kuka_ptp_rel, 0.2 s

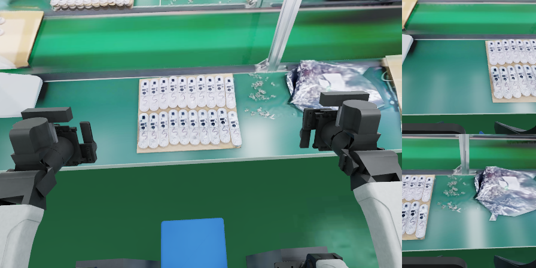R joints -1 72 72 -42 1 0, 335 -317 242, 75 -3 -66, -3 -100 1, 73. L joints 0 71 71 -42 1 0, 333 302 241, 75 -2 -66, -2 -100 0, 73. Camera 41 -3 916, 42 -1 -91, -5 -100 -1

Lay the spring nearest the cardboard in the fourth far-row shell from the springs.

R: GRIP(68.0)
